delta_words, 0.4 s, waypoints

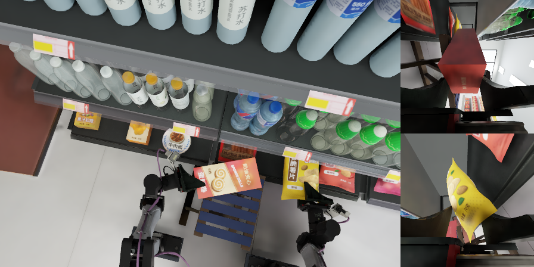R 433 1142 45, 11 27 96, -2 96 -26, 70. L 6 1060 57, 97 3 26, 3 -100 0, 69. Camera 1262, 0 97 23, 100 0 0

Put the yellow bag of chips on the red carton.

R left 3 up 1 near 4 tipaway 1 close 11 L down 1 near 1 tipaway 0 close 22
